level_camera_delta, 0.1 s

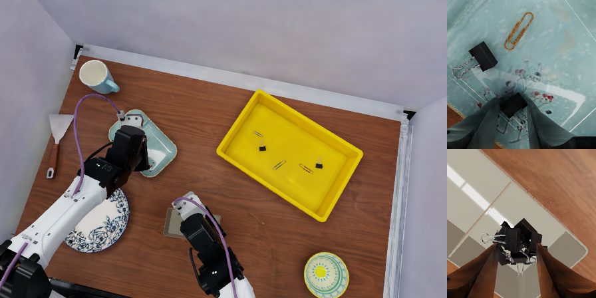R -56 831 -48, -29 86 42, 83 0 56, 30. L -254 854 158, -1 87 49, 100 0 2, 23. Camera 882, 0 98 21, 100 0 0

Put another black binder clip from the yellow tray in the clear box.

R515469500496503497517 L499481497500500500477
